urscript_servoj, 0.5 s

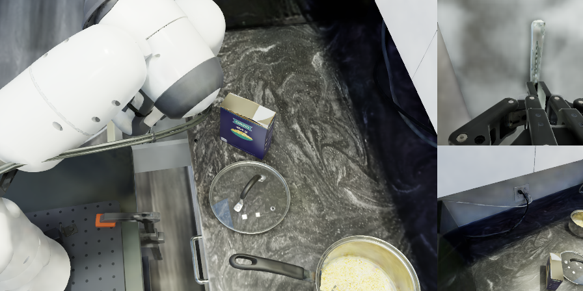R joints 20 65 29 -114 -98 157 -126, 245 450 -152, 6 13 -99, 96 -29 2, 8. Camera 286 -337 943, 9 52 -85, 98 -18 0
servoj([0.3515, 1.1405, 0.5034, -1.9866, -1.7091, 2.7370, -2.1951])
rq_move(230)

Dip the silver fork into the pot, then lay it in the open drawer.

servoj([0.3620, 1.1570, 0.4950, -1.9649, -1.7148, 2.7655, -2.1879])
rq_move(254)
